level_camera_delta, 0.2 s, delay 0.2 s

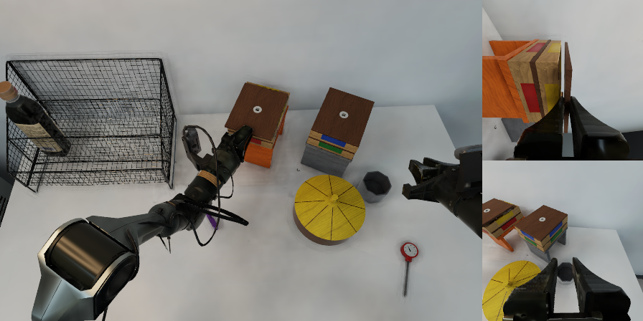R 337 545 305, -13 53 84, 99 -1 16, 21. L 11 617 429, 53 0 85, 0 -100 0, 6. Camera 792, 0 87 50, 100 0 0

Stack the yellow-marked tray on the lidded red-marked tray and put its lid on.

R500500500500500500501 L500506500500500500494
